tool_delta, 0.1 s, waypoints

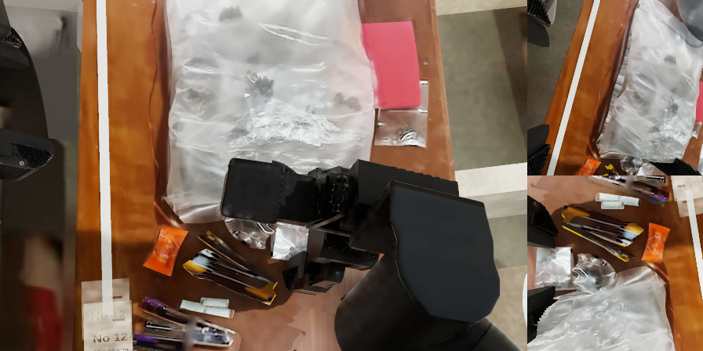R 36 906 185, -29 95 9, 15 -5 99, 45. L -217 826 301, 49 85 16, 32 0 -95, 82. Camera 917, 0 96 27, 100 0 0

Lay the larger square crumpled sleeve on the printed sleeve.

R500499498500500500491 L499501501500501499500
